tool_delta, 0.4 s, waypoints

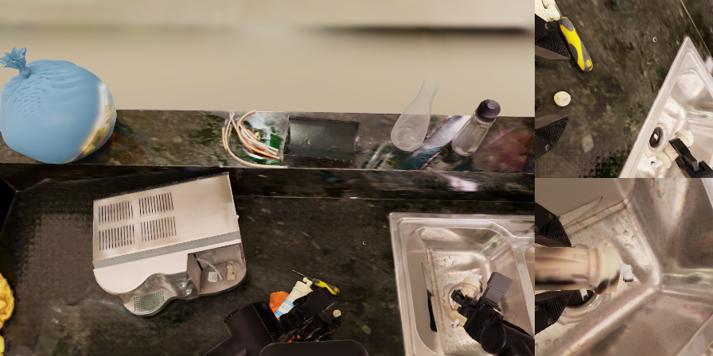R 593 1349 322, 25 87 43, 85 2 -53, 50. L 154 1233 272, 57 74 37, 55 0 -84, 65. Camera 1298, -1 87 49, 100 2 0

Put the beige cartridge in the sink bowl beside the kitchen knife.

R481513541498500499458 L503515525493496507501
